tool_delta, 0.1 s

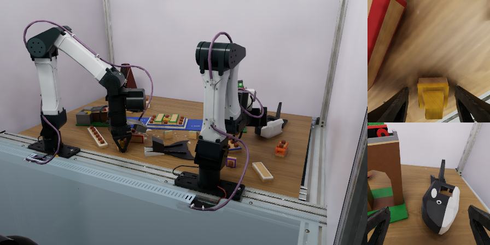R 260 391 1080, 50 16 85, 86 -14 -48, 89. L -230 488 1003, 2 100 1, 38 0 -92, 54. Camera 503, 0 37 93, 100 0 0

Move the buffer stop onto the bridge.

R500500500500500500500 L500500500500500500496
